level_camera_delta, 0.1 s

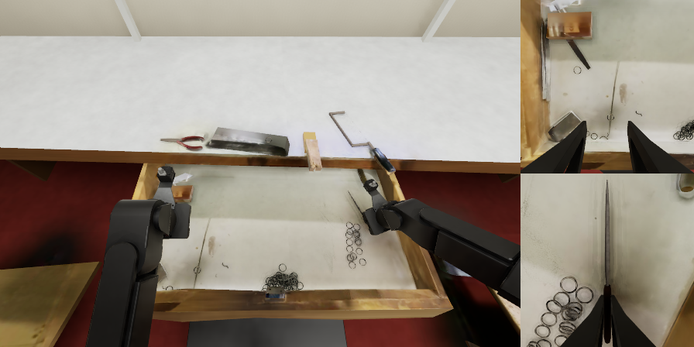R 325 677 223, -9 97 24, 94 0 34, 7. L -188 514 163, 0 96 26, 100 0 0, 41. Base. Camera 710, 0 87 49, 100 0 0

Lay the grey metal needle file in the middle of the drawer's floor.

R489487492499504497493 L500500500500500500499 B500500500
